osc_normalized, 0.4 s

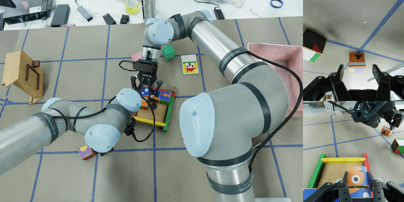R 520 37 65, -76 21 -62, 27 96 0, 45. L 327 230 64, -26 56 -79, -91 -42 0, 65. Camera 177 -20 801, 41 3 -91, -2 -100 -4

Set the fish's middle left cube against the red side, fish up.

[0.000, 0.000, 0.003, 0.000, 0.000, 0.000, 0.88, 0.000, 0.000, 0.000, 0.000, 0.000, 0.000, -0.48]
